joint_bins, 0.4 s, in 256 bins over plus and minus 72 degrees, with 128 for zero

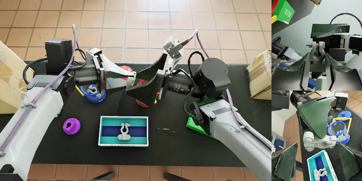R joints 19 86 46 39 -56 30, 313 34 244, 26 96 -1, 83 -23 -51, 84. L joints -1 90 61 -17 68 -72, 327 55 239, 25 -93 -27, 48 -13 87, 29. Camera 102 30 702, 38 1 -93, 1 -100 0

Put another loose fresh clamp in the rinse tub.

128 128 128 128 128 128 245 128 128 128 128 128 128 0
